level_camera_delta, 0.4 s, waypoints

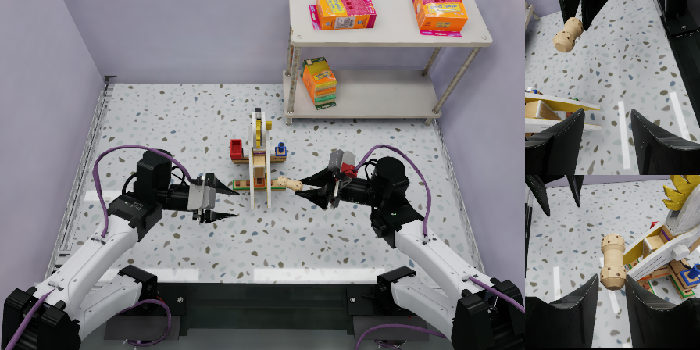R 97 747 392, -96 7 26, 25 -6 97, 27. L -64 755 348, 98 21 1, -5 27 -96, 49. Camera 961, 0 87 49, 100 -1 0

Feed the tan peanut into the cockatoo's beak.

R468521470497480495473 L500500500500500500501
